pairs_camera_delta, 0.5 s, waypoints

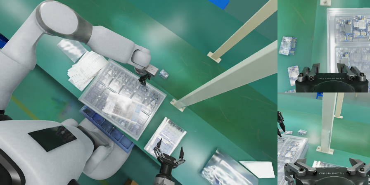R 163 244 735, 34 -61 72, 92 37 -12, 102. L 55 -66 956, 18 31 93, -55 82 -17, 43. Camera 1009, 0 -21 -98

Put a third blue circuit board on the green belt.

L: position x=-3 y=+5 z=+3 rotation rx=+0.0 ry=+0.0 rz=-0.2 grip=+1
